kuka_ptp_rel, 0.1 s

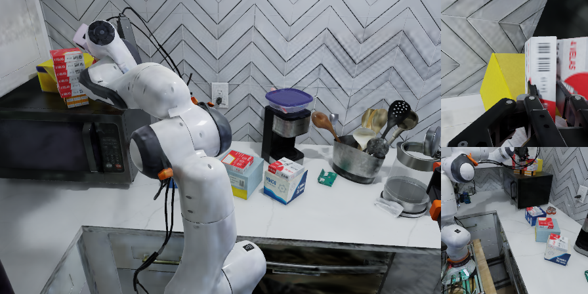R joints 34 9 -6 -83 -25 153 -69, 714 366 478, 86 23 -46, -41 -23 -88, 24. Camera -502 21 835, 86 -5 -51, -5 -100 1

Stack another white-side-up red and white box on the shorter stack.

PTP_REL {A1 0.07, A2 0.03, A3 -0.09, A4 0.03, A5 0.04, A6 0.01, A7 0.00}
GRIP(0.3)
